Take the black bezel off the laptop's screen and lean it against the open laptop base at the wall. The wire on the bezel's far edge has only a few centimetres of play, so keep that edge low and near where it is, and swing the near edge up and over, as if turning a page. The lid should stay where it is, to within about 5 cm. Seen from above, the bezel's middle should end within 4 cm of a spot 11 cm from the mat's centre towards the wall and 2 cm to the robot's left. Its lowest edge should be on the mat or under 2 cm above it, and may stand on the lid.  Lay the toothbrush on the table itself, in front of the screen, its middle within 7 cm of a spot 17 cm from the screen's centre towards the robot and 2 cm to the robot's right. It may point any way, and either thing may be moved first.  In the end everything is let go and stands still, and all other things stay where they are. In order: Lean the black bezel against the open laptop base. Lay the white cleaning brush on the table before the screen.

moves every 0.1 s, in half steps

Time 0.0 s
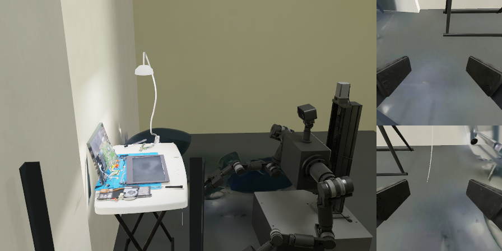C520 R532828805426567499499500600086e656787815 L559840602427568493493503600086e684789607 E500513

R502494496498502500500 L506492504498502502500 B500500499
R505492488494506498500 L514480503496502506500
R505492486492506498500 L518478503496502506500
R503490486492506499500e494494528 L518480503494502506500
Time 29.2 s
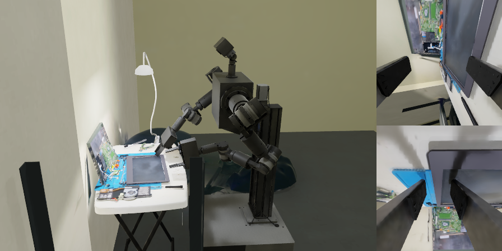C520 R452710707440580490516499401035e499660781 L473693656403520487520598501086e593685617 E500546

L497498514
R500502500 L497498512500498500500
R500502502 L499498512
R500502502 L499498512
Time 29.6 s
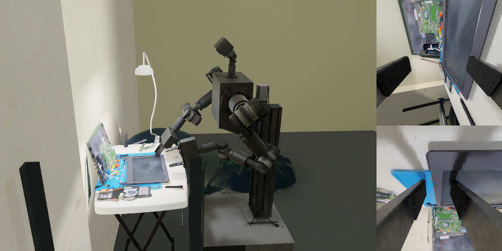C520 R452710708440580490516499401035e499660781 L472693659403520487520598502086e592685620 E500546

R500502500 L497500510
R500502500 L498498508
L500498506
R500500500 L500498506
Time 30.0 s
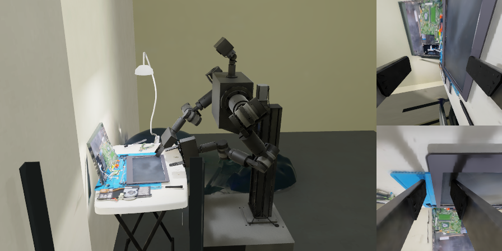C520 R452711707441580490516499401035e499661781 L472693661403520487520598502086e591685621 E500546

R500502500 L500498506500498500500
L500498506
L498498506
L498498506
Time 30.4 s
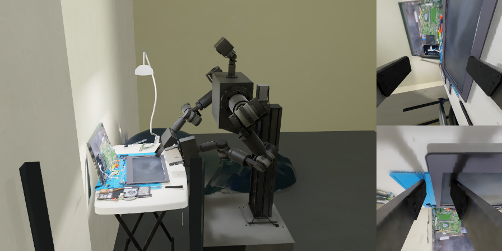C520 R452711707440580490516499401035e499661781 L472693662403520486520598502086e591684623 E500546

R500500500 L500498506
R500502500 L500498506
L500500506
L500500506
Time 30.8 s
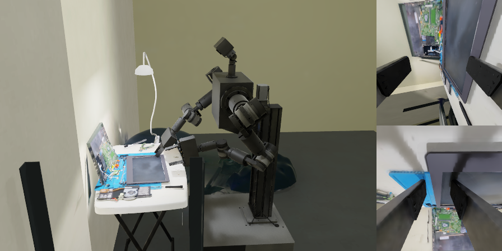C520 R452711707440579490516499401035e499661781 L472693663403520486520598502086e590684624 E500546

R500502500 L500498506
L500498506
hold
R500500500500498500495
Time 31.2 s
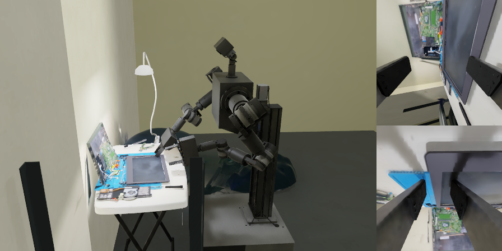C520 R451711707440579489516498401034e499661781 L472693664403520486520598502086e590684625 E500546

R500500500500498500495
R500502502500500500490
R500502502502500500490
R500500502502500500490
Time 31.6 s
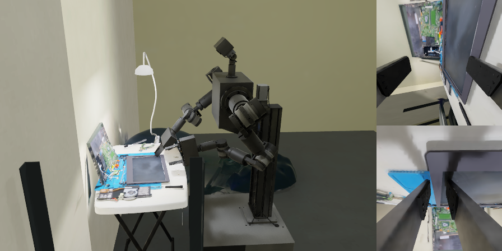C520 R451711707439579489516499401020e499661782 L472693664403520486520598502086e590684625 E500546

R504502500502500498490
R502498500500500500491
R502500500500500500493
R502500500500500500494
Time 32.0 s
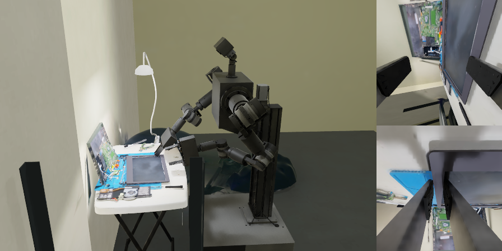C520 R451711708439579490516500401013e499661781 L472693664403520486520598502086e590684625 E500546

R502500498500500500495
R502500500500500498495e494492504
R502500500500500498505e494492504
hold
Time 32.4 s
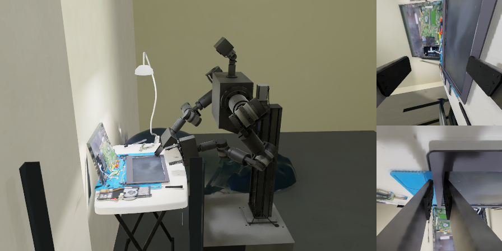C520 R451711708440579490516500401013e498660781 L472693664403520486520598502086e590684625 E500546

hold
hold
R500490500500500494500
R498482500501500490500
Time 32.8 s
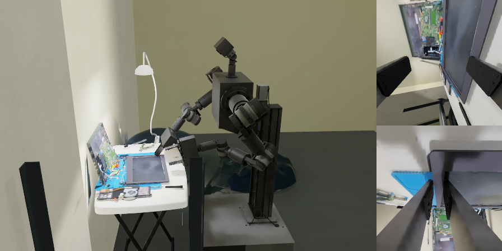C520 R452710708442581490516499401013e498659781 L472693664403520486520598502086e590684625 E500546

R494478498503500486500
R492476496503500484500
R492474494501500484500
R492474492501500482500
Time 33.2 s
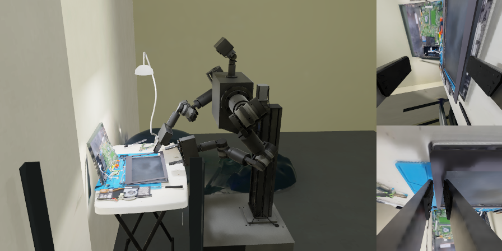C520 R450706707453588492516500401014e495654778 L472693664403520486520598502086e590684625 E500546

R494482494503500488500
R494482494503500490500e499488478
R490476493501500484500e498482474
R492478492501500486500
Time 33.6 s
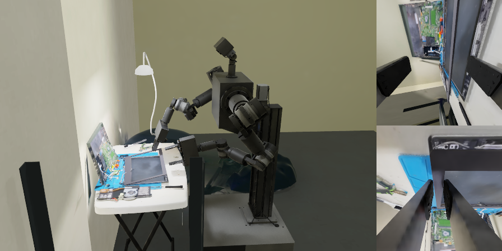C520 R448702706462592494515500401014e493650773 L472693664403520486520598502086e590684625 E500546

R498490494
R500496498
hold
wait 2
L488500497
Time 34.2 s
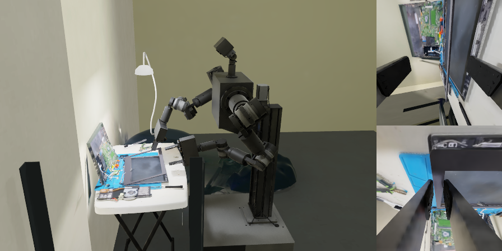C520 R448701706463593494516500401014e493648772 L471693664403520486520598502086e590684625 E500546

L476502497
L472502496
L472502496
L478502497
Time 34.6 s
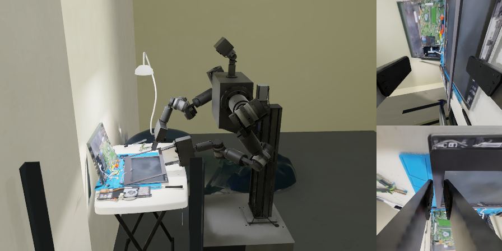C520 R448701706463593494516500401014e493648772 L466693663403520485520598502086e586685626 E500546

L478500497
L474500496e464510494
L472502496e459512490
L472502496
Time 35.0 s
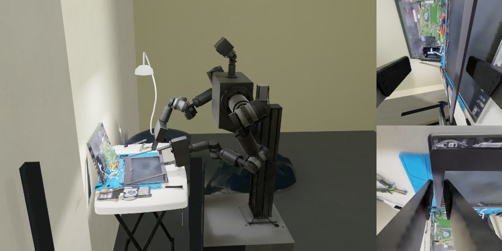C520 R448701706463593494516500401014e493648772 L460693663403520486520598502086e580687625 E500546

L480500497
L484490497
L482484497e474504498
R500500500500500500524 L488490499e476504497
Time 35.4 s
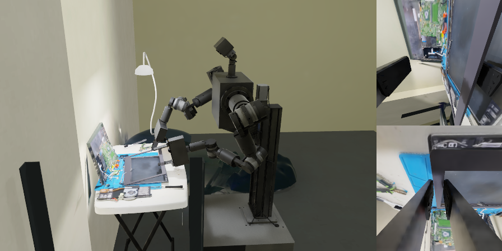C520 R448701706463593494516500401021e493648772 L456692662403520486520598502086e576688625 E500546

R500500500500500500524 L496496500
R500498500500500500507
hold
hold
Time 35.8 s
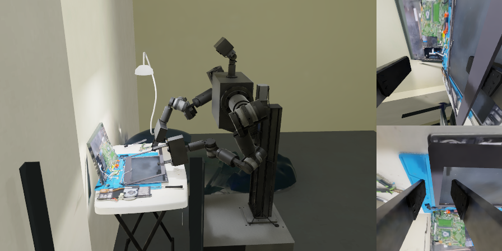C520 R448701706463593494516500401037e493648772 L456691662403520486520598502086e575688624 E500546

hold
R504492506500500504500
R509482515499500510500
R511480517499500510500
R509482519499500510500e507520514
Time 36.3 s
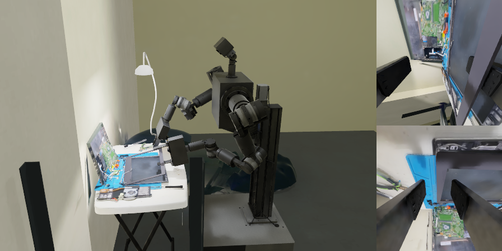C520 R450697708457590493516500401037e493650775 L456692662403520486520598502086e575688624 E500546

R503488510500500506500e508516506 Le486502493
R503494514500500502505 Le484504493
R507494522500498502505
R506494526
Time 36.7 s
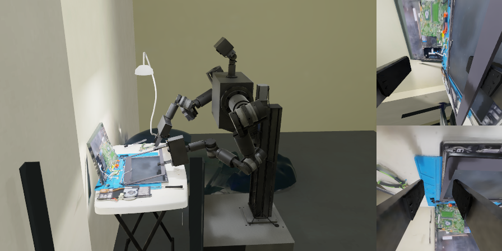C520 R451696712455589493517500401041e494653778 L456692662403520486520598502086e574688623 E500546

R506494526498500502500
R504494526
R504494526500498502500
R506492526e509518519
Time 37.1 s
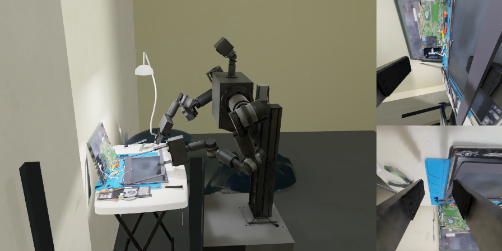C520 R452694718454588492518500402041e494655783 L456692662403520486520598502086e574688623 E500546

R503496518e510516509
R503496516500500502500 L498492500500498500495
R505492522500498502500 L496486500500498502495
R506492526500496502500 L496484500500500504494e486502491
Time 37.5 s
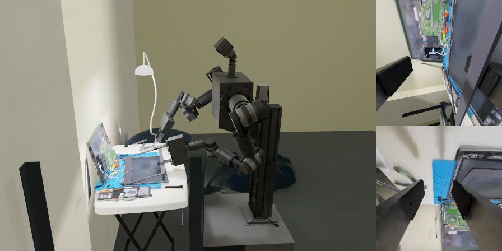C520 R453693722453588491519500402041e495658786 L456690662403519485519598502080e573688624 E500546

R506492526 L496484500500500504495e487504489
R504494526500498500500 L494486500500500504500
R504492526500496500500 L494486498
R504492528 L496484498500500504500
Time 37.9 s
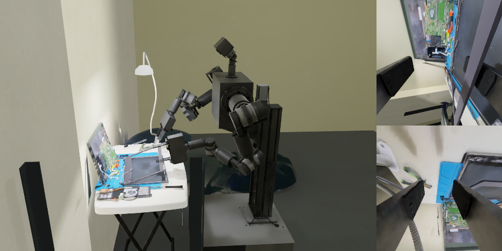C520 R454691728453587490521500402041e496659791 L455687662403517485517599502077e571689623 E500546

R504492526498498502500e515520515 L496484500500500506500
R503494516e516520505 L496490500
R503496516500498500500 L494490500500500502495
R503492522500496500500 L492486500498500504495
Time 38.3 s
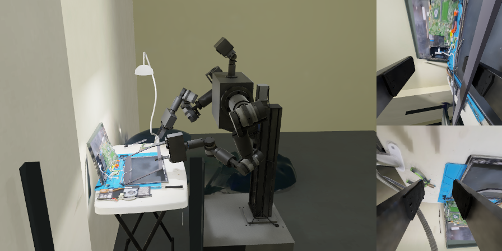C520 R455690732452587488523499403041e498662795 L454685662402514485514599502073e570689622 E500546

R502492526500496500500 L492484500498500506492
R504492526500496500500 L492482498500500506492
R504490526500496502500e513514515 L492482498500500506492
R502492526500496502500e515516511 L490482499500500506494
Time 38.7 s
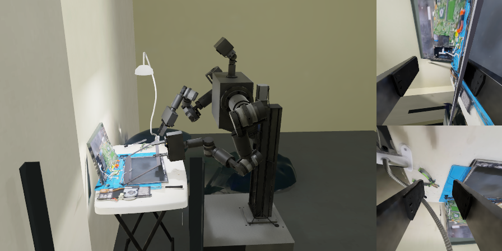C520 R456688738452587486527500404041e499663799 L452681661402510484509600501061e568689622 E500546

R502492526500496500500 L490484499500500506500
R502492526500496500500 L492484500498500506500
R498494526500494500500 L490484497498500506495
R494494526500494500500e513510515 L488484497500500506495
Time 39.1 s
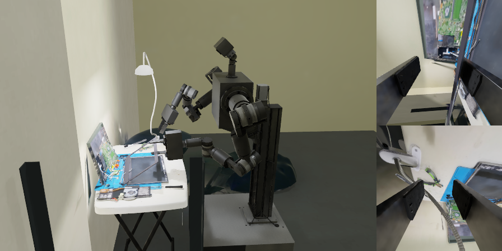C520 R456687744452587485531500405041e501664804 L450678661401505484505600500056e566689621 E500546

R494494526500496500500e513512511 L486484499500500506492
R494494528500496500500 L486482499500500506492
R494494526500494500500 L488482497498500506492
R492494526500494500500 L488484497498500508495
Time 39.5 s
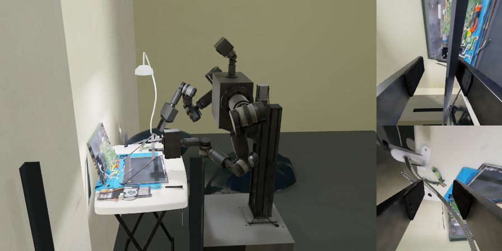C520 R454686749453587483535500406041e502666807 L447675661401500484500600500043e563689621 E500546

R492494526500494500500e511508511 L486484497500500508500
R495494524500494500500e512512505 L488484499
R491496521500494498500 L488486499500500504495
R487496523500494498500 L484488497498500506495
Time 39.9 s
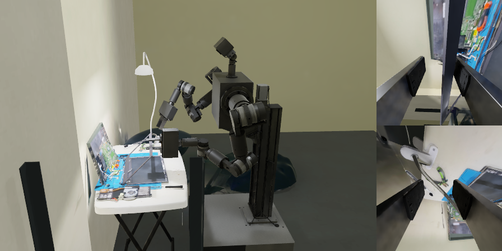C520 R453685754454587480540500408041e504667811 L444672660401496484496600499039e560689620 E500546

R487494523500494500500 L484488497498500506492
R485496523500494500500 L486486497500500506492
R485498523500494498500e508504506 L484486499500500506495
R487498523500494498500e508506502 L484486499500500506500
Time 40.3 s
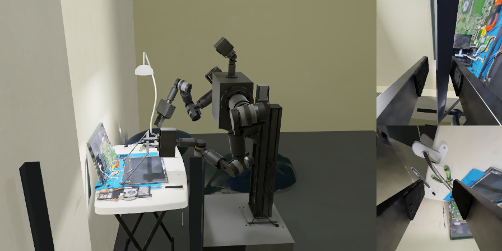C520 R449684759456587478545500410041e505666814 L441669660402492484492600498029e556689619 E500546

R487496521500494500500 L486486497500500506500
R487496519500494500500 L488488497498500506500
R483500515500494498505 L486490499498500504495
R477502511500492498505 L484490499500500504495
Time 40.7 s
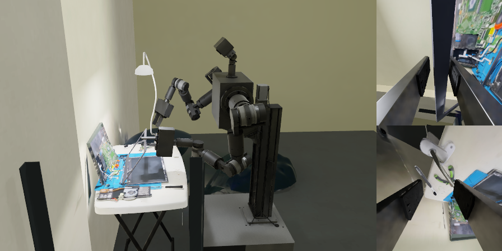C520 R446684762458588476549500413045e505666817 L438667659402488484488599497025e553689618 E500546

R475502511500492500500 L484488497500500506500
R475502513500494500500e498498498 L484488497e477496489
R475504511502494498500e494498494 L484490497500500504500
R475502509500492498500 L484490497500500506500
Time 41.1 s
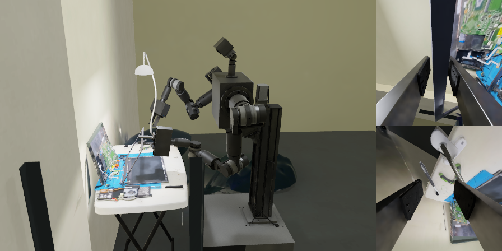C520 R440685765460588475554500416046e504665817 L434665659402484485485599497025e549688617 E500546

R475502511500492498500 L484488497
R484502507 L490492499498500502500
R484502503500496500500 L496496500498500502495
R478506501502494498500 L498498500500500500495
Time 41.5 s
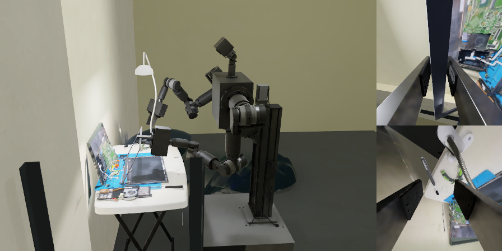C520 R436686766462589473558500419046e503663818 L433664658403483484483598496021e547688617 E500546

R476508499502494498500 L500498500500500500492
R474508498500494498500 L500500500500500500492
R474508498500494498500 L500500500500500500492
R474506498500494498500 L500498500500500500495
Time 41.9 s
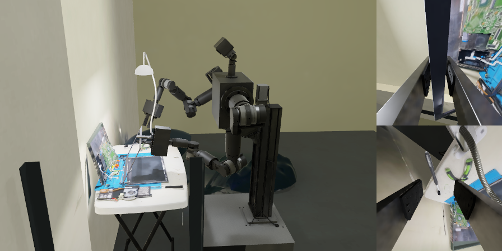C520 R430688767465589472562500421046e501661818 L433664658403483484483598496018e547688617 E500546

R476508499502494498500 L500500500500502500495
R478506499502494500500 L500500500500500500506
R480510495e493498484
R481514491500496498500e491500477
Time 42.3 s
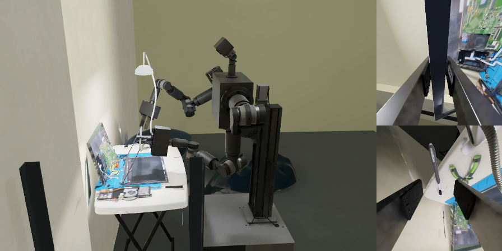C520 R425690766466590472565501424046e498659816 L432664659403483485483598496018e547688617 E500546

R481514489
R481512489502496498500 Le492498492
R481514489 Le492498492
R479512489500496498500
